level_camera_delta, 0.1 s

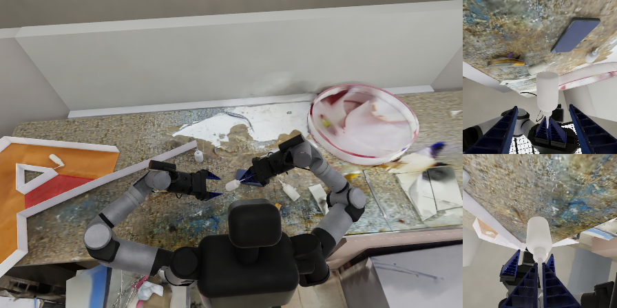R 28 959 524, -76 64 -6, 32 30 -90, 7. L -72 982 507, 77 61 19, -11 -17 98, 66. Camera 1166, -2 82 57, 100 2 0

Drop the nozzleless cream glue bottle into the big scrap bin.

R500500501500500500493 L520494506500498496499
